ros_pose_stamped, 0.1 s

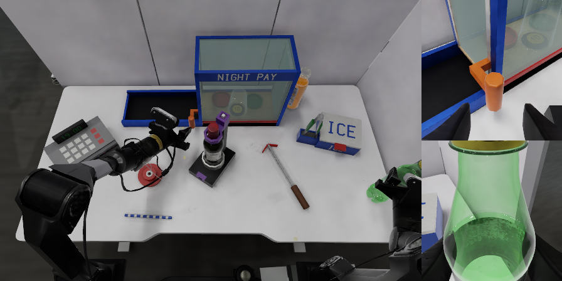R 261 -534 150, 85 -42 -31, -45 -89 -1, 56. L 435 101 115, 72 -48 -50, -55 -83 1, 44. Camera -4 -9 855, 47 2 -88, 2 -100 -1
right_pose: {position: {x: 0.2608, y: -0.5342, z: 0.1500}, orientation: {x: 0.787, y: -0.190, z: 0.572, w: 0.130}}
right_gripper: {position: 0.0556}
left_pose: {position: {x: 0.4350, y: 0.1009, z: 0.1152}, orientation: {x: 0.829, y: -0.249, z: 0.478, w: 0.148}}
left_gripper: {position: 0.0435}

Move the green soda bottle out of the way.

right_pose: {position: {x: 0.2606, y: -0.5341, z: 0.1498}, orientation: {x: 0.787, y: -0.190, z: 0.572, w: 0.131}}
right_gripper: {position: 0.0543}
left_gripper: {position: 0.0440}
